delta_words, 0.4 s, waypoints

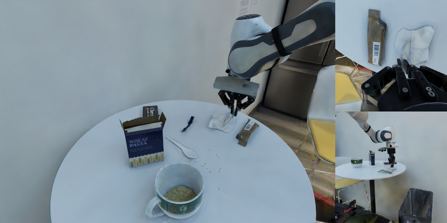R 239 458 672, 4 100 4, -87 1 50, 8. Camera 508, -2 55 83, 100 3 0

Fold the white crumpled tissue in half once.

R left 1 down 19 away 4 tipnear 2 cw 1 tipleft 2 close 8
